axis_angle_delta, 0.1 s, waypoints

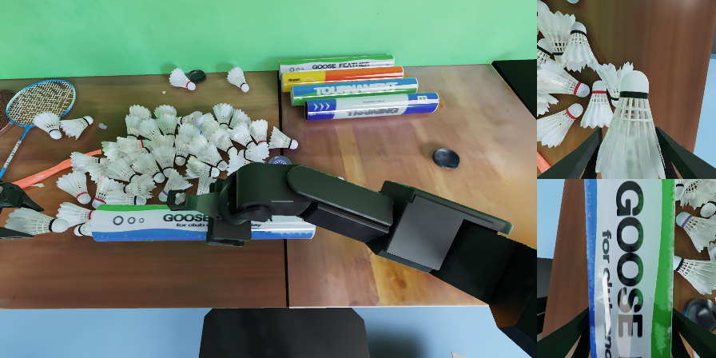R 388 146 120, 3 55 -84, 99 7 8, 63. L 381 504 136, 9 -26 -96, -99 -9 -7, 51. Base. Camera 221 24 562, 52 4 -85, 2 -100 -3

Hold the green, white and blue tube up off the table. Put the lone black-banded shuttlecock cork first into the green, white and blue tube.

right position: -0.3 -1.1 0.9; rotation: 0.59 -0.18 -0.78 7.5; gripper: 4.8
left position: 0.8 -1.9 3.0; rotation: 0.35 -0.61 -0.71 5.0; gripper: 4.8
base: 0.0 0.0 0.0
